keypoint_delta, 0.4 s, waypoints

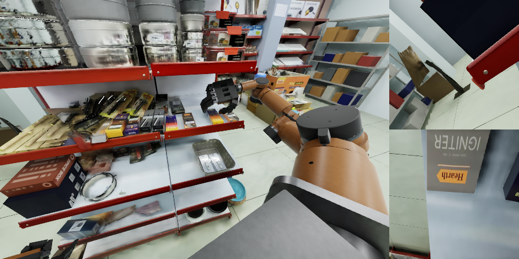R 124 369 767, -7 89 44, 93 22 -29, 84, tips -95 -66 155, -128 -154 153, -103 -173 151, -38 -90 42, -19 -109 35. L -715 771 175, -70 38 61, 68 10 73, 151, tips -95 46 167, -183 208 114, -159 232 111, -37 91 42, -19 109 34. Base. Head -28 34. Camera 426, 0 56 83, 100 0 0

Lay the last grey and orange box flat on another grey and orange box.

R366500451511502503501499499t500500500i499499500m500500500r500500500l500500500 Lt501500500i501500501m500500500r500500499l500500500 B500500501 E500500
